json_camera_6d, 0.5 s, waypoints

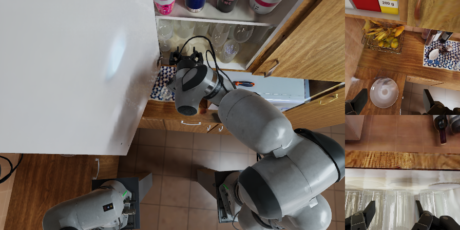R 59 -290 958, 3 -79 61, -100 -2 1, 67. L -533 -9 752, -4 -29 96, 100 -8 2, 89. Camera 1496, 0 -19 -98
{"right": {"position": [0.059, -0.290, 0.958], "rotation": [-0.007, 0.615, 0.789, -1.000, -0.025, 0.010], "gripper": 0.067}, "left": {"position": [-0.533, -0.009, 0.752], "rotation": [-0.071, -0.953, -0.294, 0.997, -0.079, 0.016], "gripper": 0.089}}

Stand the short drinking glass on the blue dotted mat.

{"right": {"position": [0.059, -0.298, 0.960], "rotation": [-0.012, 0.615, 0.789, -1.000, -0.026, 0.005], "gripper": 0.067}, "left": {"position": [-0.533, -0.009, 0.752], "rotation": [-0.071, -0.953, -0.294, 0.997, -0.079, 0.016], "gripper": 0.089}}
